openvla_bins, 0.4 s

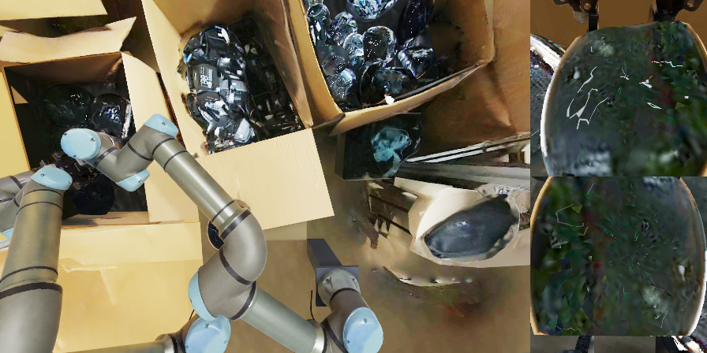R -541 -106 801, -33 -10 94, -44 -87 -24, 45. L -646 -53 805, 41 -39 82, 44 88 19, 61. Camera 1089, 1 13 -99

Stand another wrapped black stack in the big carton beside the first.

128 127 137 128 128 128 132 128 127 137 128 128 128 176
